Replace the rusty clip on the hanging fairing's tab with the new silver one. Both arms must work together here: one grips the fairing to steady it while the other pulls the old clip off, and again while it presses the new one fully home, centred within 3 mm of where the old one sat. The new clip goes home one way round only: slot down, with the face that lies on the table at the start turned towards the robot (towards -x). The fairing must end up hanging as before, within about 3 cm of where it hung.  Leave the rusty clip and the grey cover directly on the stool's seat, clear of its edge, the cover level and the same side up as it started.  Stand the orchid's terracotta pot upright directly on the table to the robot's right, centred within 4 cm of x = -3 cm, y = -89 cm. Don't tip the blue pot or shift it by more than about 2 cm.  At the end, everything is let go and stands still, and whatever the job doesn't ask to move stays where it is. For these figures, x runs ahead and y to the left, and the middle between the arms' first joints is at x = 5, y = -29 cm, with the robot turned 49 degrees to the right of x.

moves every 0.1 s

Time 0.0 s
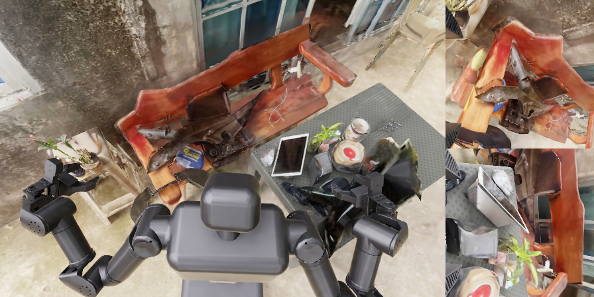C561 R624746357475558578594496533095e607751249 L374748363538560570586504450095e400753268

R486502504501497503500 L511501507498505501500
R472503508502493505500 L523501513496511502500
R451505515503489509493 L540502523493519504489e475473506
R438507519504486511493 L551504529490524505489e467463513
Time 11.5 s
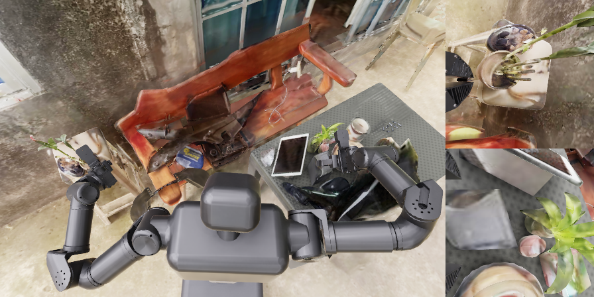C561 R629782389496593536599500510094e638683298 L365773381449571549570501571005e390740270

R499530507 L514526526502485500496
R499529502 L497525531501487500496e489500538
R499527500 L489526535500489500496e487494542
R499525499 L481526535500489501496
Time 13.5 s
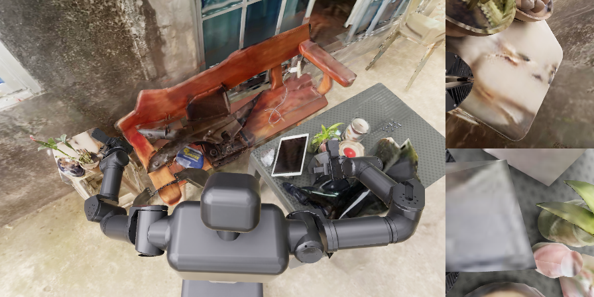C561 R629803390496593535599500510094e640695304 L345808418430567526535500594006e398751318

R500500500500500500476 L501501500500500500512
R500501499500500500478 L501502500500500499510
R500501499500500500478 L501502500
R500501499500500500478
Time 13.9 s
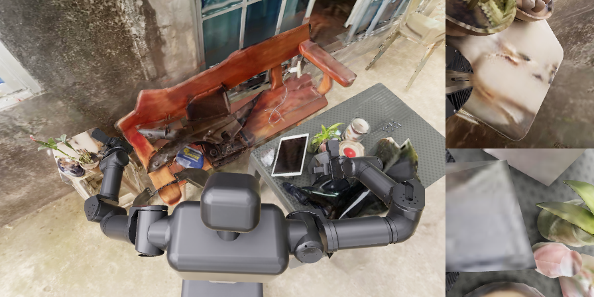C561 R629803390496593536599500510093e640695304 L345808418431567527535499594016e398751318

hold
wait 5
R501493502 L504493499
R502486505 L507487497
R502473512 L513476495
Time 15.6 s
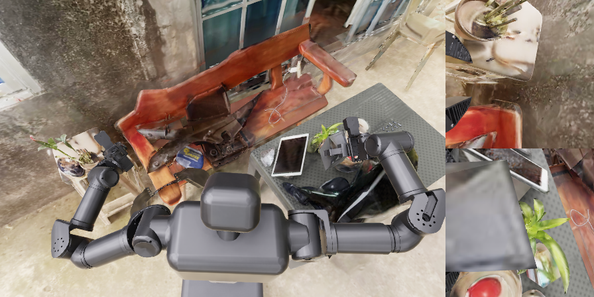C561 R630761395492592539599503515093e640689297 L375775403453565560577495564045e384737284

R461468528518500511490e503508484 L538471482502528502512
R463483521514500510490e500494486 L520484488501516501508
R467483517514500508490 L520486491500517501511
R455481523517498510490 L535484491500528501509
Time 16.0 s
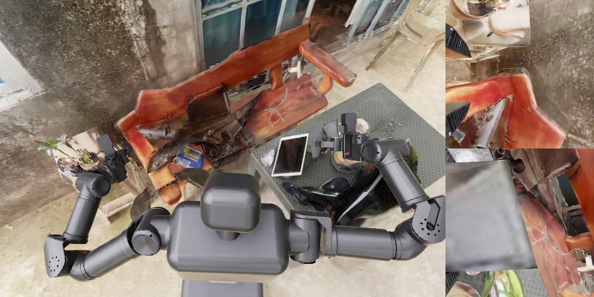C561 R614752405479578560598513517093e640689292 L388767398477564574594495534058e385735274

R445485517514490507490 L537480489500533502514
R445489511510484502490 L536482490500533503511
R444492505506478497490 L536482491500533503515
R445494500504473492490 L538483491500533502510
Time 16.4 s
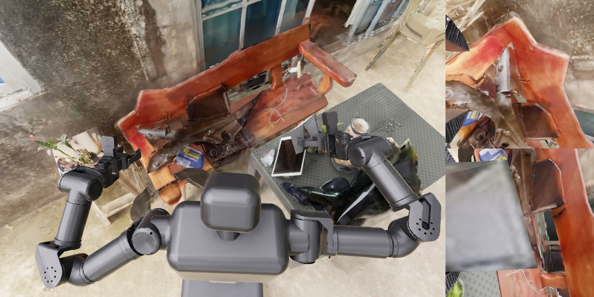C561 R592751408463572560589509544093e640698297 L405760394515563576599497484073e385730271

R445495497502468489490 L539483493501532502513
R445494495501465486490 L541485493500531502509
R443492495501467486490 L544487495500531502511
R443497492500468486490 L546488498501530502508
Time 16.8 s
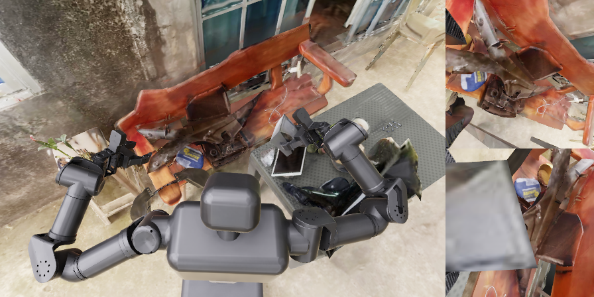C561 R571751406455581538558494581093e635715317 L423753392547563562580499440086e381723275

R443504492499470488490 L547490500500528501509
R443507492498473489490 L548492502499527501506
R443510493498479491490 L550493505500525501505
R443512495498483493490 L552494507500524500500
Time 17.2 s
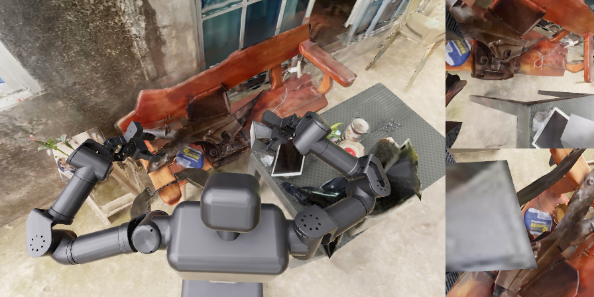C561 R546755403457588520525491596093e624713335 L444748393567563540551500414093e377713290

R444514497496486495490 L555496510500522499500
R444515498496488496490 L556496513500520499500
R444516499496490496490 L556497513500520500500
R444516498496490496490 L556498512500521500500
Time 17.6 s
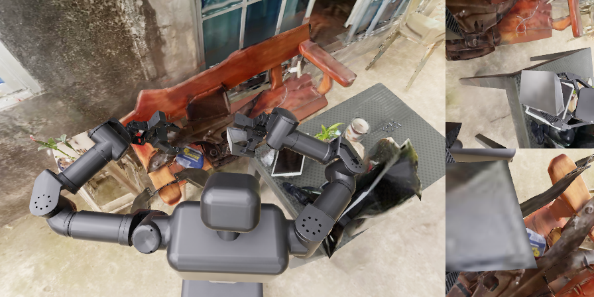C561 R522762402460592507507495600093e608713351 L468745397577561518522501403094e379700311

R444515498496490497490 L544500509499516500500
R444515499497489497490 L532501508499511500500
R456512500497492497490 L515502504499506500500
R468508501498494498490 L504503501
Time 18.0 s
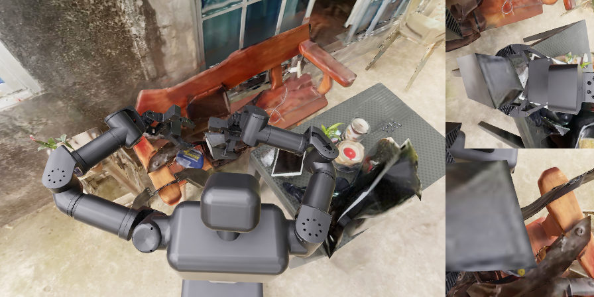C561 R501768401464593497493500600093e591712360 L479744400579561507509500400094e384693325

R485503503
R497500502 L501502499
R501498502 L501502499
R501498502 L501502499
R501498502
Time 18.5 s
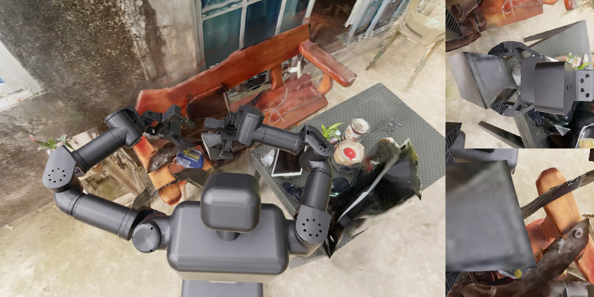C561 R499769401465593496491500600093e587712362 L479745400579561506509500400094e384693325

R500498502
hold
hold
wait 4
L505504500
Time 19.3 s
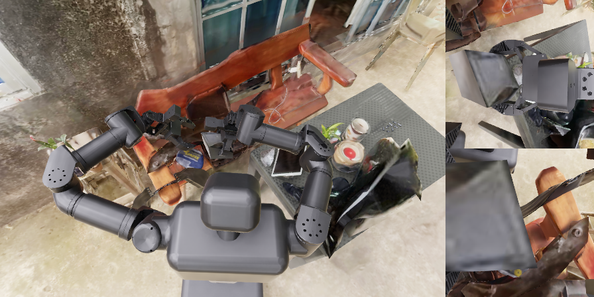C561 R499769402464593497491500600093e587712362 L480745400579561507509500400094e384693326

L509508501
L515514501500500500500
L519518503
L520518501
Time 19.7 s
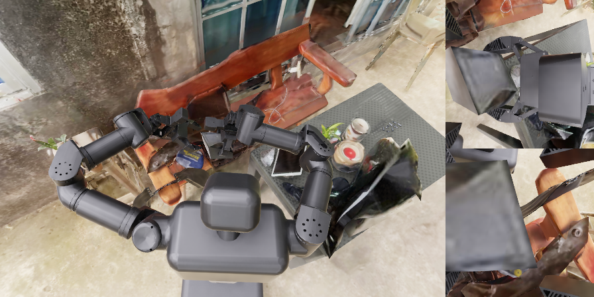C561 R499769402464593497491500600093e587712362 L486751401579561507509501400094e387693330

L517516501
L515514502
L516514502
L516514502
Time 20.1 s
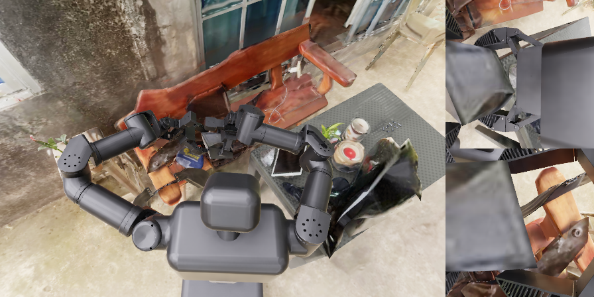C561 R499769402464593497491500600093e587712362 L494756401579561507509500400094e390693336

L516514502
L512511502
L509508502
L503504502
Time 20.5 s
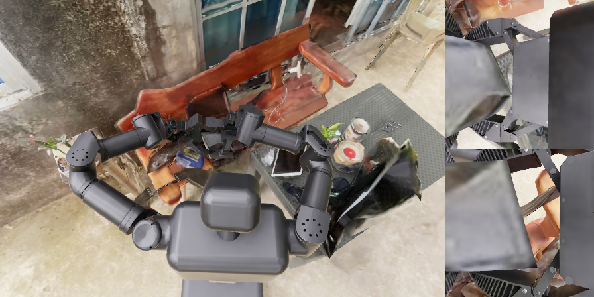C561 R499769402464593497491500600093e587712362 L499761402579561507508500400094e393694340

hold
L499499502500499500476
L499499502500499500476
L499499501500499500480
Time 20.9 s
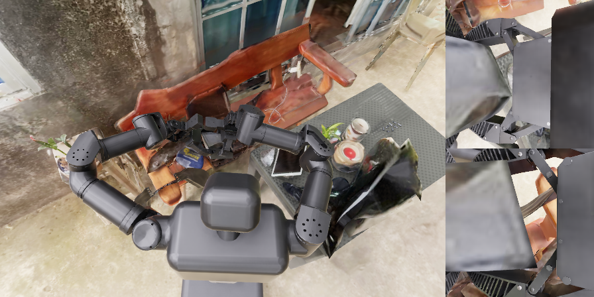C561 R499769401464593496491500600093e587712362 L499761402579561507509500400090e393694340

L499499501500499500481
L499499501500500500481
L500500501500500500481
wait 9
R501500500500500500505
hold
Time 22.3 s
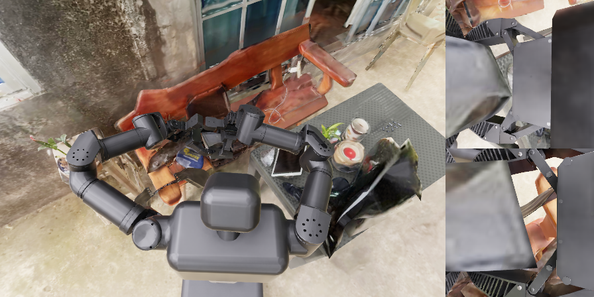C561 R499769402464593496491500600093e587712362 L499761402579562507509500400090e393694340

hold
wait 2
R501495500500500500514
R502490500
R504478500
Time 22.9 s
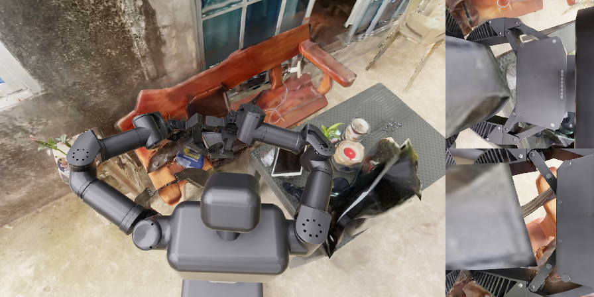C561 R500766402465593497491500600094e588710362 L499760402579561507509500400090e393694340

R506470499 L498502499
R510466499 L498502500
R515468498 L499502499
R533476496 L491497501500495500490
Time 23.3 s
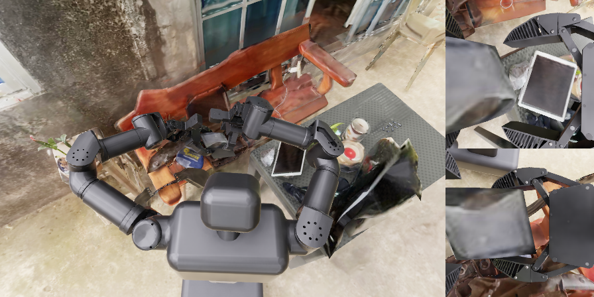C561 R506754401464593497491500600094e594703360 L497761403578562509511500401090e392694338

R548482493 L480495503500490500490
R554488486500499498496 L461494507501481499490
R553492478501496496500 L448493510501474499490
R552499467502492493485 L443494510500472499490
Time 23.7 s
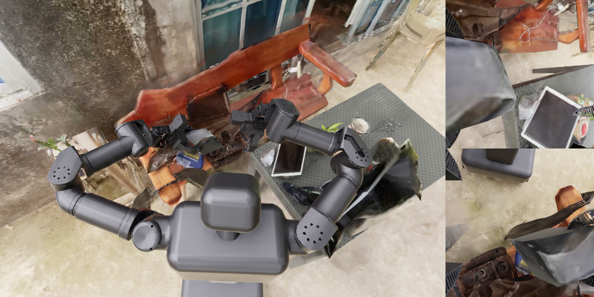C561 R528749394468595497488499599091e612698349 L478761408571562533543500410090e383697324

R552504460503490490486e540497466 L446492510501473499490
R551507455504489489477e538500463 L447496509501473499490
R550508453503488489483 L448499508501473499490
R551508454503488489477 L449503507500473499490
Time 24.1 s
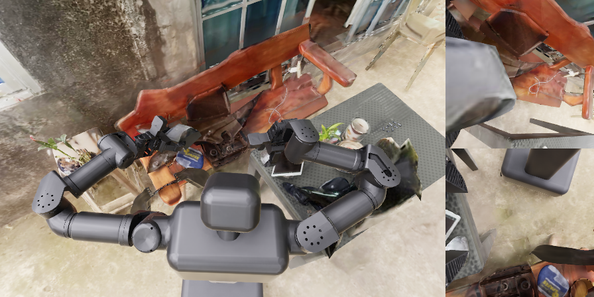C561 R550751377484599499472496596068e628696332 L453761413550562560576501436090e378704307

R551508455504489489483 L450505507500472499490
R551511457503490490480 L451509506501472499490
R549513459503490490486 L452512505501473499490
R549517463502491491485 L452515505500473499490
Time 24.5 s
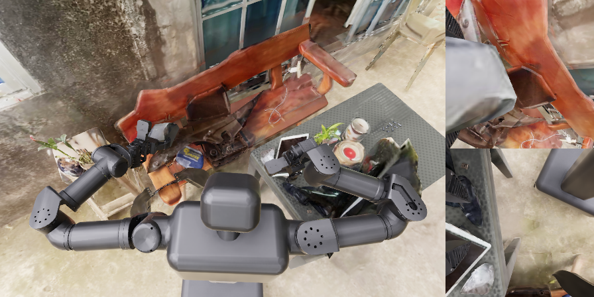C561 R572755360499600504457496590046e639699306 L431765416520561576596501474090e377710299

R548520465501492492490 L452515505500472499490
R548524468501494493491 L451516505500472499490
R547527470501494494494 L452518505500473499490
R545529472500495495494e490489433 L457522506500476499490
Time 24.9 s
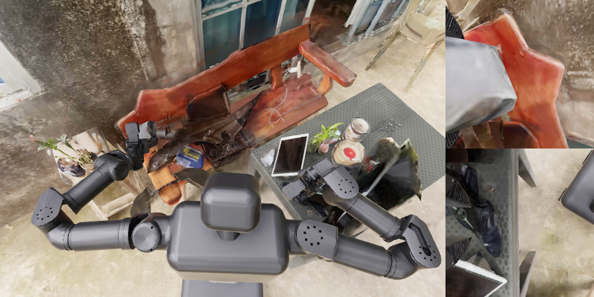C561 R591765348508599509447497585036e640703276 L409772419488561578599500515090e377710300

R545529474500496495500e485478442 L462525506500479499490
R540531478499497494500 L469532505499483500490
R530534483499498496500 L476537506499486500490
R518539488 L482543505499490500490
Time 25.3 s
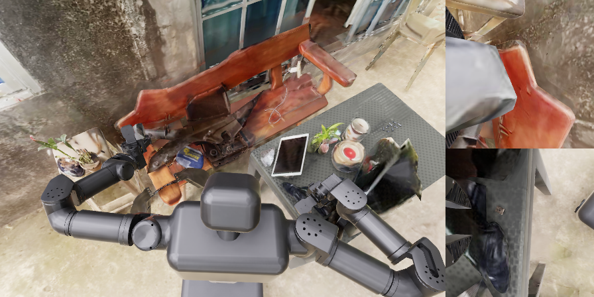C561 R605778342515598512442499581033e635697261 L396785422469561573592499539090e378708311

R512541491 L486546504500492501490
R506534493 L491540502499495500490
R504526494e504495511 L497534500499498500490e508509521
R503514497e503495508 L498524501
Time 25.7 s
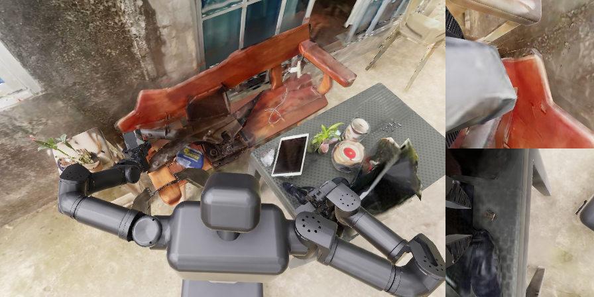C561 R607789340514598511442499582033e636696263 L392800423464561570589500546090e382709323

R503505497 L502521501
L502514502
L502510502
L502504502
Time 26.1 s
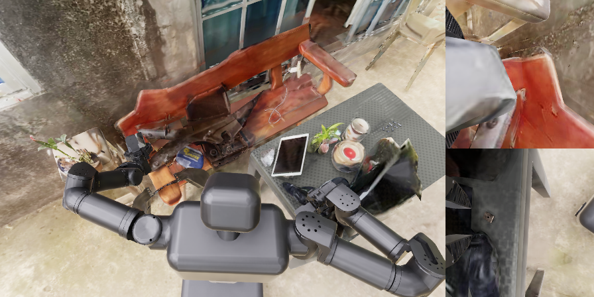C561 R608790340514598510442500582033e636696263 L392806423464561570589501546090e384711326

L503500502
L503500501
L503500501
L503500501
L503500501
L503500501
L502500500
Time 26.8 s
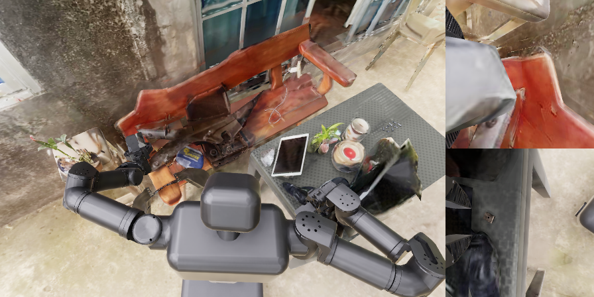C561 R608790340515598510442500582033e636696263 L392806423464561571589500546090e384712326

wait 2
L501502500
L501503500
L501504500
L500500500
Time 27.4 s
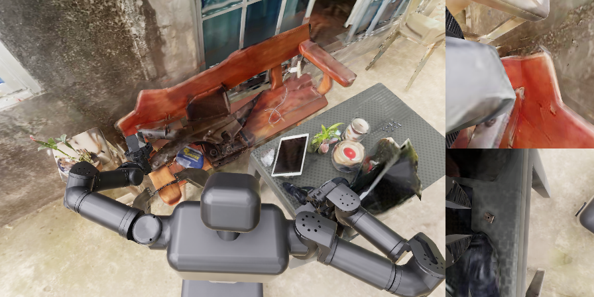C561 R608790340515598510442500582033e636696263 L392806424464561571589500545090e385712327

L500500500
hold
hold
hold
R499508499499508503494
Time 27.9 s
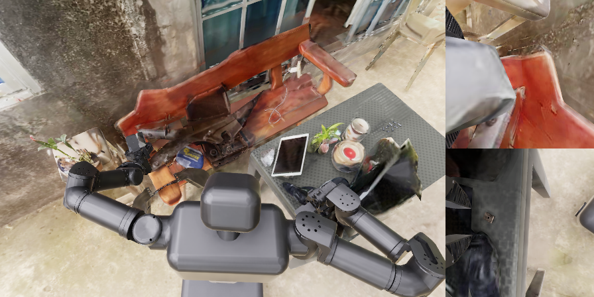C561 R608791340514599509444500583032e637696264 L393806424464561571589500545090e384712327

R498516498497517506494
R497528497496528510490 L499500500501500500508
R496535497495535512492
R500531497496523508494 L500497498500499500514
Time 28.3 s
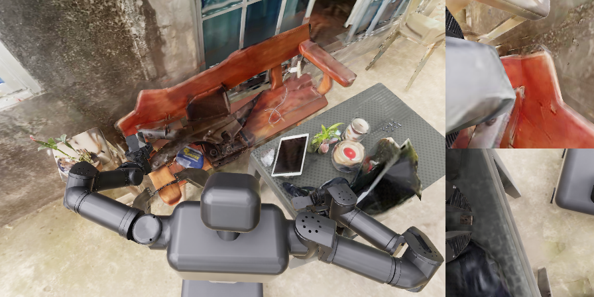C561 R607802339502600501481500598023e639700269 L393806424464561571589500545090e384712326

R503523499499509503500e504502515 L501494496500499500505
R503515499500504501500e503499511 L505483492
R503510499 L507475487
R502505501 L509472486
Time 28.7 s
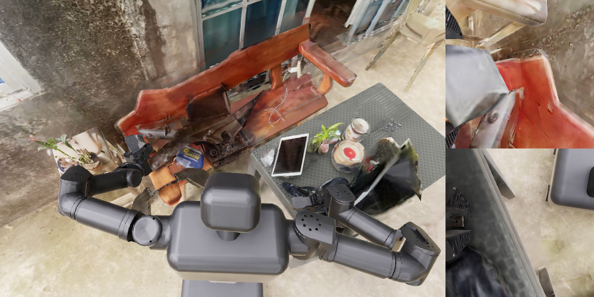C561 R607808338499600500486500599021e639700273 L394800419464561570589500546094e381710319

R502502501 L509472487
L508468490500506500500
L507463493499511500500
L503454500499515499500
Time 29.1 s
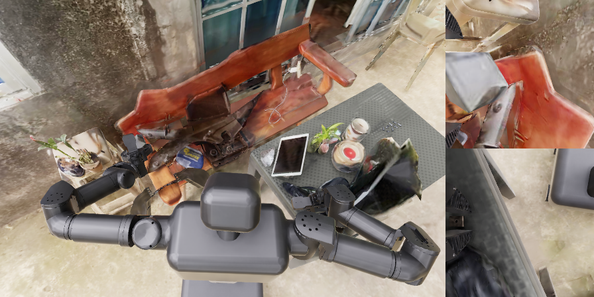C561 R607808339499600500487500599021e640700273 L398789413472564571594502534094e377710304

L502449504499520498500
L498454505501516499500
L497463504501511500500
L499481503501506500500
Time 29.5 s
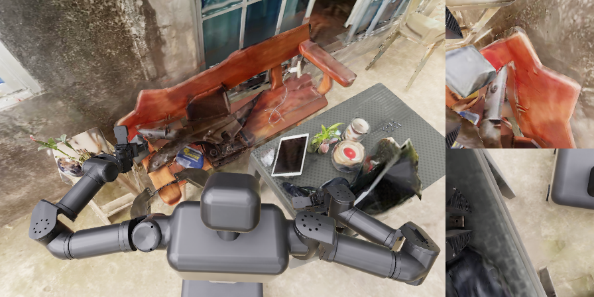C561 R608808339500600500487500599021e640700273 L399775413490566574599501513094e377714291

L496490504
L497498501
L498498501
L498498502
L498498502
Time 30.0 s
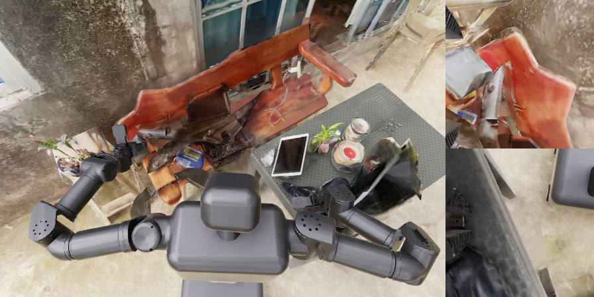C561 R608808339500600500487500599021e640700273 L398773414490566575599501512094e377714290

L498498501
hold
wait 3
R500501500
R500502500
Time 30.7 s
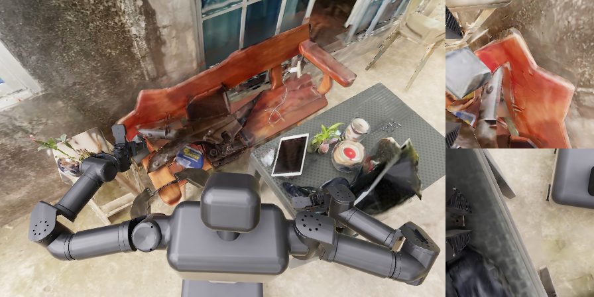C561 R608808339500600500487500599021e640700273 L398773414490565575599501513094e377714290

R499503499
R499503499
R499503499
R499503499
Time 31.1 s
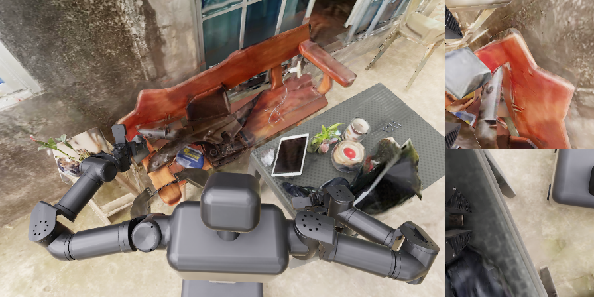C561 R608809339500600500487500599021e640701274 L398773414490565575599501513094e377714290

R499504499
R499504499
R500500500
hold
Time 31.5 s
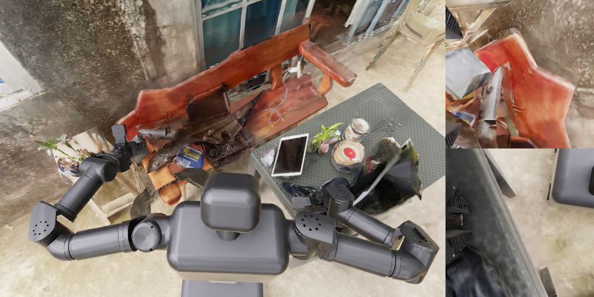C561 R608809339500600500487500599022e640701274 L398773414490565575599501513094e377714290

R500499499
R499499499
hold
R498499499
R498499499
R498499499
R497499498
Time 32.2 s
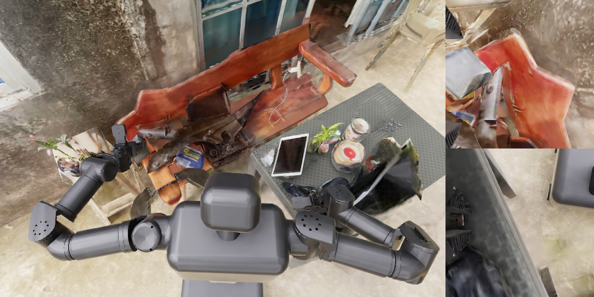C561 R608809339500600500487500599021e640701274 L398773414490565575599501513094e377714290

R497499498500500500479
R498500498500500500479
R499500498500500500487
R500500498500500500488
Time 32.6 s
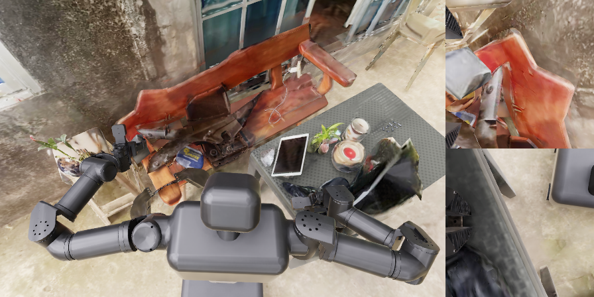C561 R607809339500600501487499599013e640701274 L398773414490565575599501513094e377714290

R500501499500500500488
R499501499500500500488
hold
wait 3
R498499498
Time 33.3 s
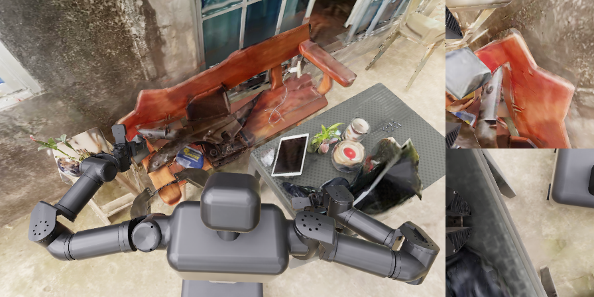C561 R607809338500600501487499599013e640700274 L398773414490565575599501513094e377714290

R497497497
R493497492
R488499487
R490502490
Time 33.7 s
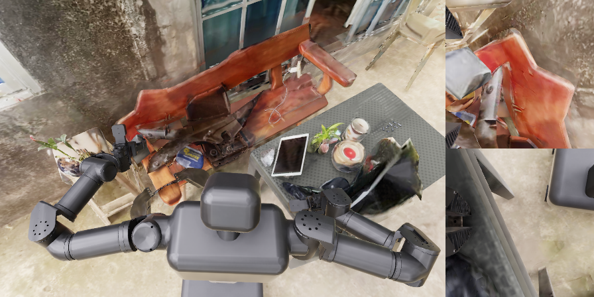C561 R604808335500600501487499599013e639700273 L398773414490565575599501513094e377714290

R495503495
R500502499
hold
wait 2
R500501500500500500504
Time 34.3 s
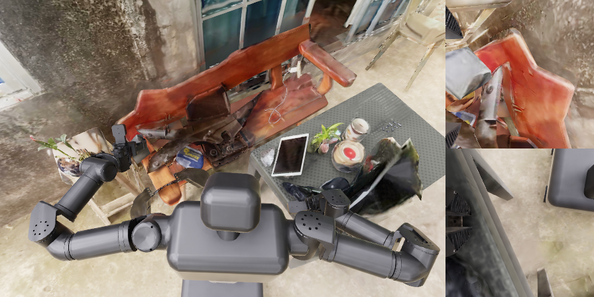C561 R603809335500600501487499599013e639700273 L398773414490565575599501513094e377714290

hold
hold
R500500500500500500490
hold
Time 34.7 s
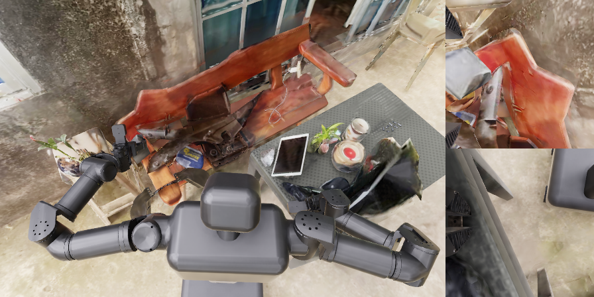C561 R603809335500600501487499599013e639700273 L398773414490565575599501513094e377714290

R500501500500500500514
R500501500500500500506
hold
hold
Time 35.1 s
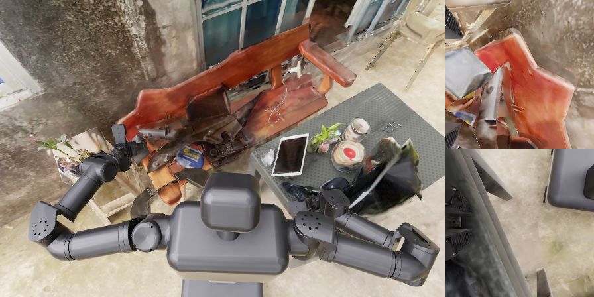C561 R603809334500600501487499599020e639700273 L398773414490565575599501513094e377714290

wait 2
R505499501
R509499502
R513499502
R515498502499500500500
